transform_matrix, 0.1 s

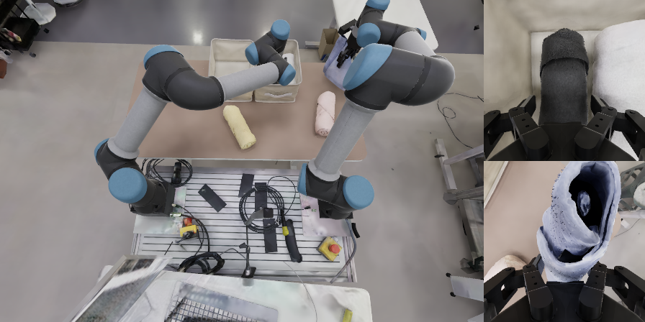R 663 -480 154, -1 0 -100, 61 -79 -1, 57. L 663 -126 83, 20 2 -98, 2 -100 -2, 78. Camera -187 5 1000, 35 0 -94, 3 -100 1
right matrix: 0.790 0.613 -0.010 0.663 0.613 -0.790 0.001 -0.480 -0.007 -0.007 -1.000 0.154; gripper: 0.057
left matrix: 0.980 0.019 0.197 0.663 0.016 -1.000 0.019 -0.126 0.197 -0.015 -0.980 0.083; gripper: 0.078

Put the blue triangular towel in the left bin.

right matrix: 0.872 0.489 -0.004 0.665 0.489 -0.872 -0.004 -0.481 -0.005 0.001 -1.000 0.183; gripper: 0.017
left matrix: 0.979 0.019 0.203 0.665 0.018 -1.000 0.008 -0.127 0.203 -0.005 -0.979 0.112
